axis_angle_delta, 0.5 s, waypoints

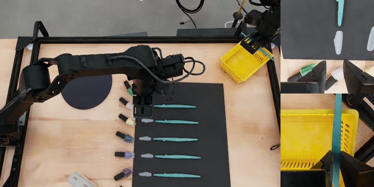R 306 -364 75, -3 -2 -100, 65 -76 -1, 6. L 121 32 56, -2 2 -100, -100 2 2, 18. Camera -192 23 887, 37 2 -93, 1 -100 -2

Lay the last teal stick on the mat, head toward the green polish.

right position: -0.1 0.0 2.2; rotation: 0.00 0.01 -1.00 18.0; gripper: 0.3
left position: 0.9 1.5 1.3; rotation: -0.90 0.26 0.35 0.2
